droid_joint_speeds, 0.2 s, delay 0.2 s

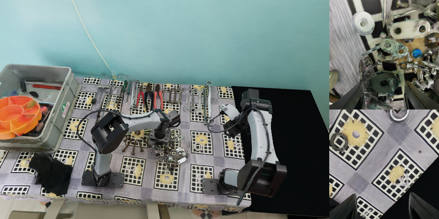R joints -8 75 71 -81 -7 -47, 224 -301 184, 12 11 -99, 63 -78 -1, 57. L joints -51 110 72 -54 0 -39, 211 30 24, -1 2 -100, -20 -98 -1, 44. Camera -179 -10 977, 53 2 -85, 6 -100 1

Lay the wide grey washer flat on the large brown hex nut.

[0.00, 0.00, 0.00, 0.00, 0.00, 0.00, 0.41, 0.00, 0.00, 0.00, 0.00, 0.00, 0.00, 0.56]
